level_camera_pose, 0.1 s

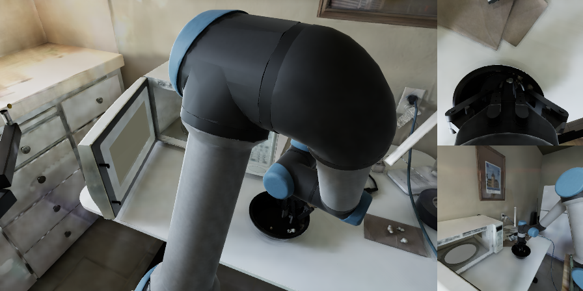R 225 701 570, 0 100 0, 67 0 -74, 23. Camera 728, 0 60 80, 100 -1 0
R556675393500600500567500426023

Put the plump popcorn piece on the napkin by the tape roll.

R557675393500600500567500426023
